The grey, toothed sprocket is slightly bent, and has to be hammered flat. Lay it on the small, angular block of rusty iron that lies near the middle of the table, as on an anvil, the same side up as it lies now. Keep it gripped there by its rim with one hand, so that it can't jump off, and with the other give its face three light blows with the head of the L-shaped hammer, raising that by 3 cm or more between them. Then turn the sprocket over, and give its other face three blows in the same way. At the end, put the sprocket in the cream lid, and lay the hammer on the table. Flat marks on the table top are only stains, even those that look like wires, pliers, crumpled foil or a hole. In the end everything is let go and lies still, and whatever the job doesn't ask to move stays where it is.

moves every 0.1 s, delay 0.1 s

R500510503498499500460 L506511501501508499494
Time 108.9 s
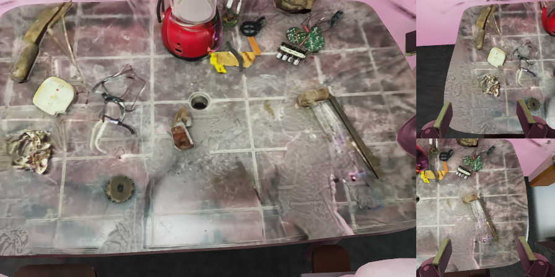C565 R589621346498588548600498507091e584575196 L398618335497587549600500507091e423576186

R499520507496498499460 L512522501502516497494
R499529510495496499462 L518531502503523495500
R499534514495495499472 L523535504504527493500
R499535515495494499482 L527535504505528493500
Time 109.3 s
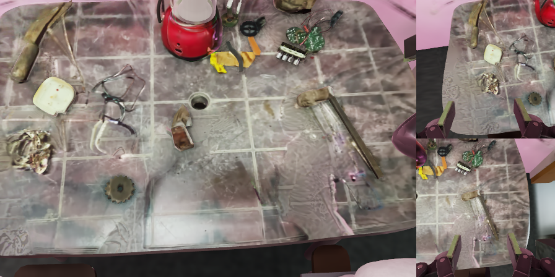C565 R589627347498590544600498508058e584572199 L400626334506588548599498490085e417576186

R500535516495494499492 L528534505505528493500
R500534516495494498500 L528534505505528493500
R501534516495494498500 L527534505505528493500
R501534516495494498500 L526534505505528493500
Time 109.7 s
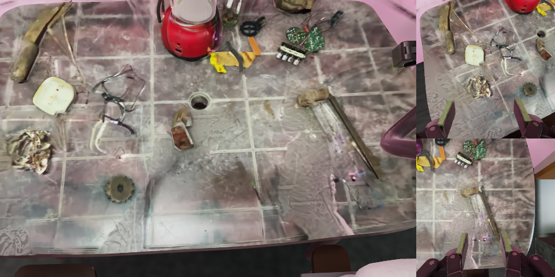C565 R588637350497592538599498512050e585566207 L407637334525586545593493463085e405577187

R501534516495494498500 L525534506505528493500
R501534516495493498500 L525534505505527493500
R501534516495493498500 L524534505505527493500
R502533516495493498500 L525535503505527494500
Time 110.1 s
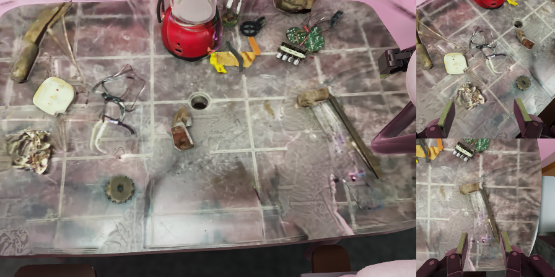C565 R587646353497594533599498516050e586560215 L413646334540583540580490442085e394576191

R502533516495494498500 L525535502504527494500
R502532517494494498500 L525535501504527494500
R502531518494494498500 L524536501504527494500
R503531519495494498500 L524535501504527494500
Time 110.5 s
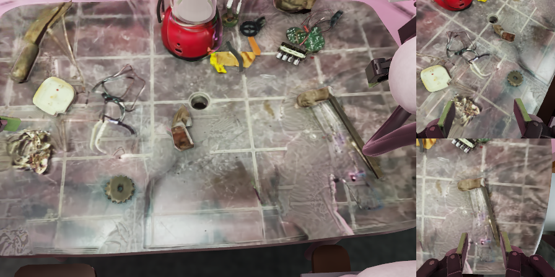C565 R587657355496596527598498521050e587555226 L420657333554579529560488421085e382574199

R503531520495494498500 L522535501504526495500
R503532520495493498500 L522534500504526495500
R502532520494493498500 L521535499504526496500
R502532521494494498500 L522536498504526496500
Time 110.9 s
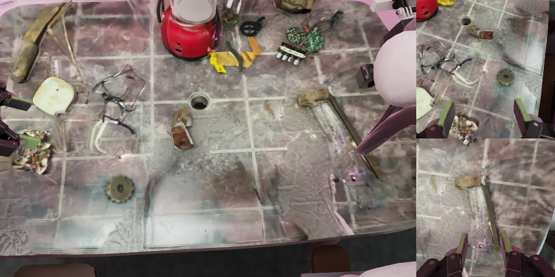C565 R587668359497598520597498526050e587551241 L429668330566574514533488406085e370572214

R502532521495494498500 L522536497504526496500
R502533521495494499500 L522537496503526496500
R501533521495494499500 L522537495503526496500
R501533521495495499500 L522537493503527496500
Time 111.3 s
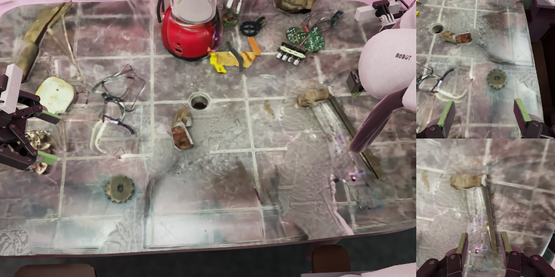C565 R587677362498599514595497531050e586549255 L437679327572570497506490401085e363572231

R500533521495495500500 L522537492504527496500
R500533521495495500500 L522538491504527496500
R500534521495495500500 L521538490504528497500
R500532520495495500500 L519536490503527497500
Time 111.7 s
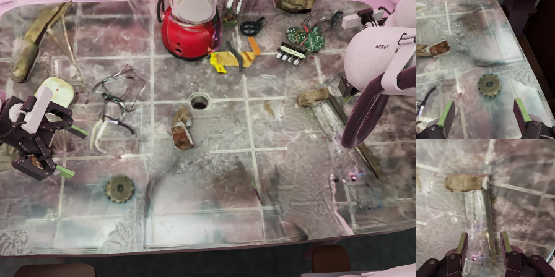C565 R586686365499600508594498534050e584550267 L444688323573566483483493402085e359573248

R500529519496495500500 L517532492503524498500
R501524518497496500500 L514526494502520497500
R501515515499497500500 L508517497502514498500
R500511514499497500500 L507513498501512497500
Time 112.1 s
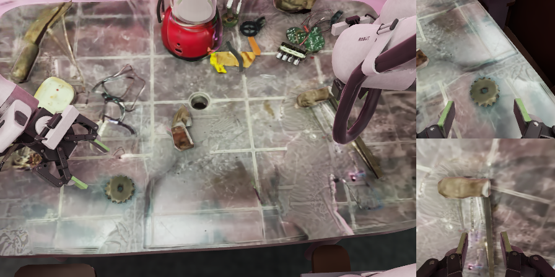C565 R586695368500600503593499538050e582552278 L450698320568566469462496408085e358576264

R500508512 L505511498501510497500
R499507511 L506511498501510496500
R499507510500498501500 L506510498501509496500
R498507509 L507509498500508497500
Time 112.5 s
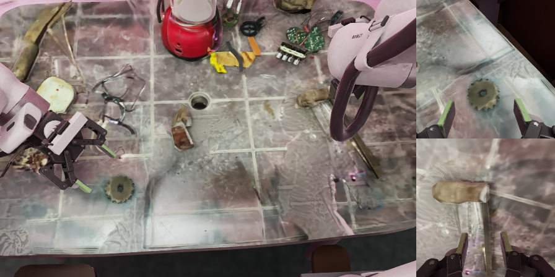C565 R586698370500600501592500539050e581554283 L453701319566566463453498412085e358579270

R498506509500498501500 L506508499500508497500
R498506509 L506508499500508497500
R498505509500498500500 L505508499500508497500
R498503509 L504506500500506498500
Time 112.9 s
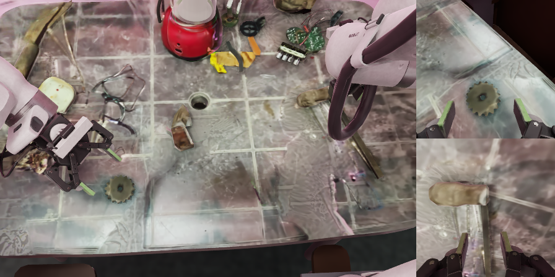C565 R587700370501600499592500540050e580555286 L454704318564565460447499415085e358581274

R497502508 L502504501500504498500
R498500507 L501502502500503499500
R498499506 L499502502
R498498505 L499502502
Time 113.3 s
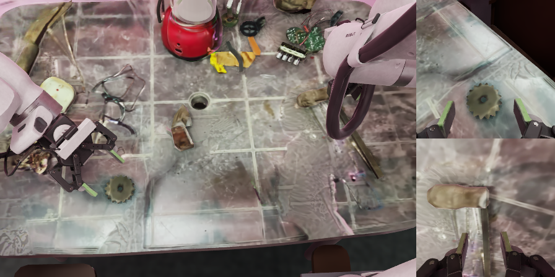C565 R586701371501600499592500540050e580555287 L455704318564565459446499416085e358582276

R498498505 L499502501
R498498505 L500501501
R498499503
R499499502
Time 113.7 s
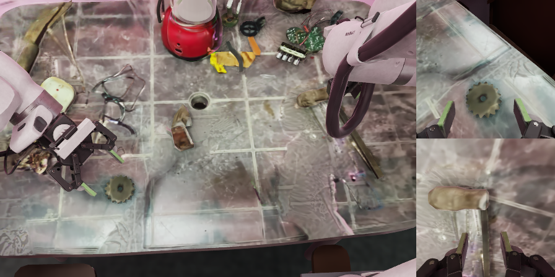C565 R586701372501600500591500541050e579555287 L455704318563564457444500417085e357583276

hold
hold
hold
hold
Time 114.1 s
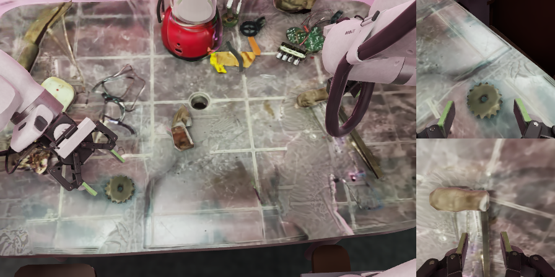C565 R586701372500600500591500541050e579556288 L455704318564564457444500417085e357584277

hold
R501512500 L505508496
R501521500 L509514493
R501527500 L513518492
R501523500 L513514495
R501520500 L513513497
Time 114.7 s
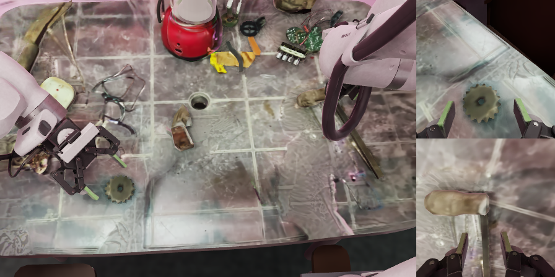C565 R586706372500600500591500541050e578557291 L457708316563564455443499418085e357585280

R501516501 L511512498
R501513502 L509512499502497500500
R502510502 L508510499501497500500
R502509502 L507510500501497500500
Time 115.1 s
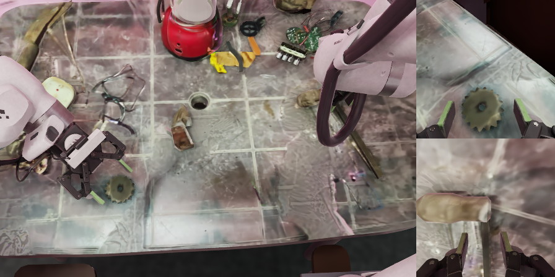C565 R586711372501600500591499541050e577559295 L459711315563563455442499418085e357587283

R502509502 L506510500501497500500
R502509502 L505510502502497500500
R502509501 L505509503502497500500
R502509501 L504509504502497500500
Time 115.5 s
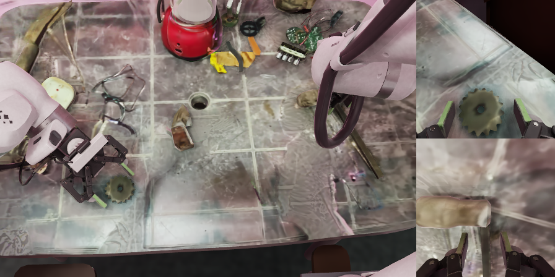C565 R586713372501600500591499541050e577561298 L459713314563563455443499418085e357589284

R502506501 L504507504502498500500
R502504501 L504505504
R501502501 L504503505
L503502505502497500500
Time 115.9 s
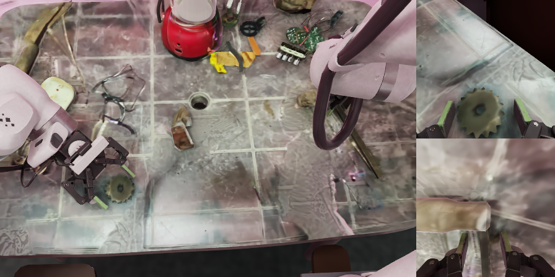C565 R586715373501600500591499541050e577561299 L460715313563563455442499418085e357590285

L503502505502497501500
L503502505502497501500
L503501503
L502501500
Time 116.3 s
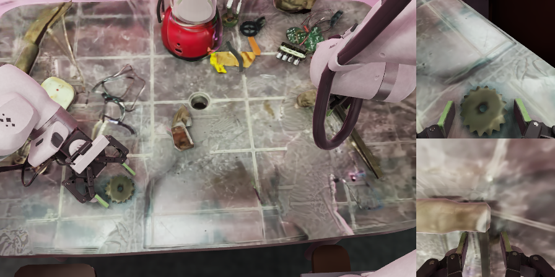C565 R586715373501600500591500541050e577562299 L460715315564564457444500417085e357590285

L502500498
L501500498
hold
hold
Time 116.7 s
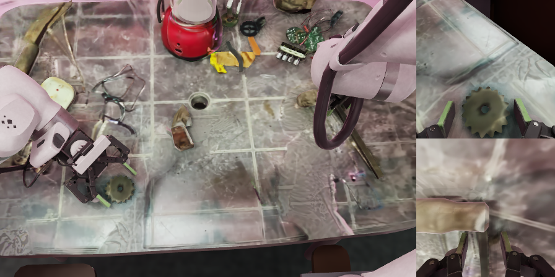C565 R586715373500600500591500541050e578562299 L460715315564564458444500417085e357590285

hold
hold
hold
R500499500500500500460 L499500500500500500460
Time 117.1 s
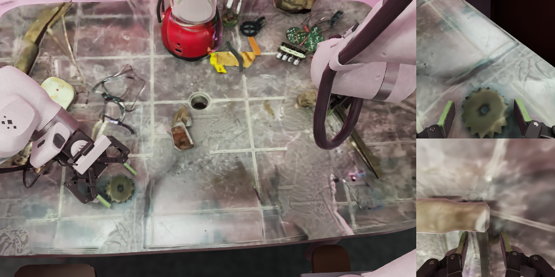C565 R586715373500600500591500541050e578562299 L460715315564564458445500417085e357590285

R500499500500500500460 L499500500500501500460
R500499500500500500460 L499500500500500500460
R500499500500500500463 L498501498499501500460
R500499500500500500472 L497499498499501500460
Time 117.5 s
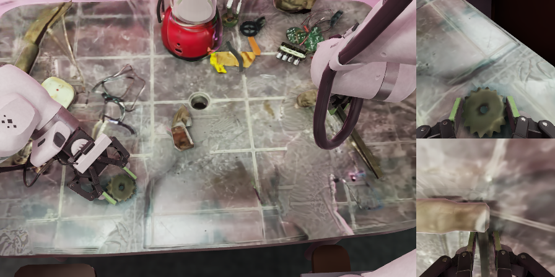C565 R586715373500600500591500541018e578562299 L461715315564564458445500417065e357590285

R500499500500500500482 L497499498499501500460
R500482499503495494486 L502486503499501500460
R499465499506491488486 L507474507
R493457494510488482486 L513464512
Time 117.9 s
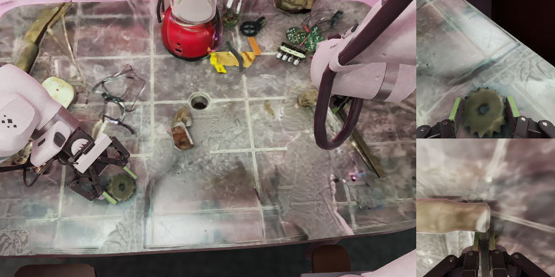C565 R587714373503600501590497544014e577561298 L461714316564565458445500417065e357590285

R483451488514489481490 L516459515
R474454482515491484490 L519463518
R475463480513494490490 L512474514
R474465479514494490490 L514479516
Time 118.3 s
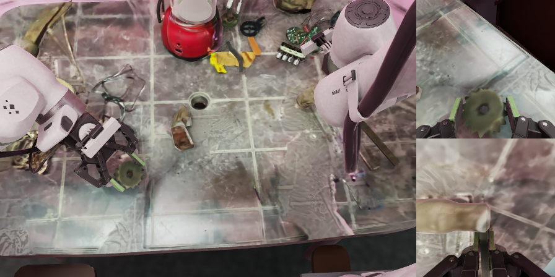C565 R583704372524596515579472555014e574556289 L467704321564565459445502416065e358588285

R475465480515493488490 L520484519
R474462480517492485490 L527485525497501499490
R472459479518491483490 L535486529497501499490
R472457481520491482490 L539487532497501498490
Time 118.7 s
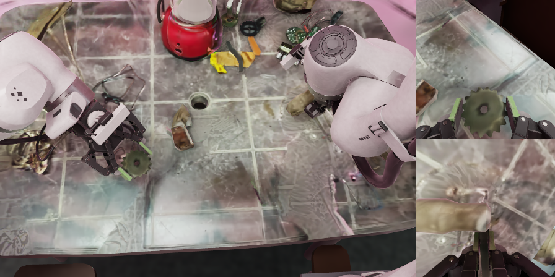C565 R575699366534589529568455558014e576553280 L472702327563567460445501416065e361588289

R471456483521490482490 L541487533497501498490
R471457485522490482490 L540489534496501498490
R471459487522489482490 L537492533496501497490
R471460489522489481490 L534495531496501497490
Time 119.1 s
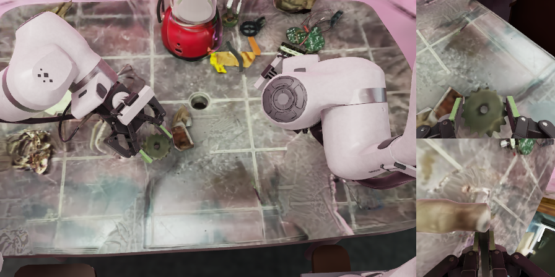C565 R566692360545576547551435557014e577551271 L483700337562567460445502417065e367591298

R467461490523488483490 L530499527495501497490
R463462491524486486490 L527502524495501497490
R473468496520489491490 L519501517495501497490
R471469497520489493490 L514505513496501497490
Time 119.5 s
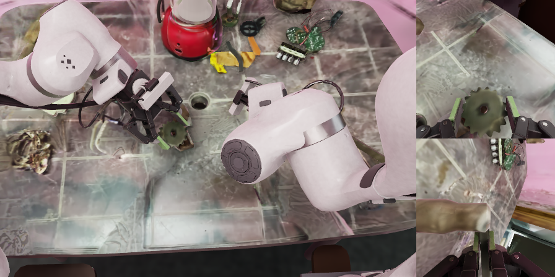C565 R555686354548560565533420550014e574550267 L490701344563567460445502417065e372595305

R469469498521488494490 L510508509496501498490
R472471500520489495490 L506508507496501498490
R464474498521487495490 L505509506497501498490
R460476498522486495490 L504509505498501498490
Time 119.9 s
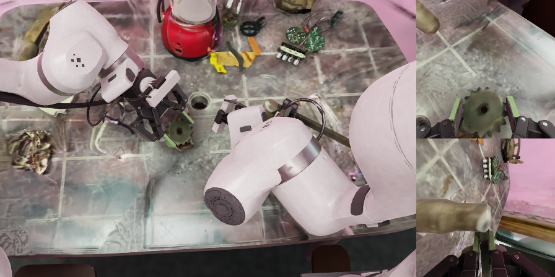C565 R547682351543548576523412542014e571550266 L492705346563566459445500416065e374598308

R464478500520488495490 L503508504
R459480500520487495490 L502507504
R455479501521486495490 L502507505
R458479504520487496490 L503506505
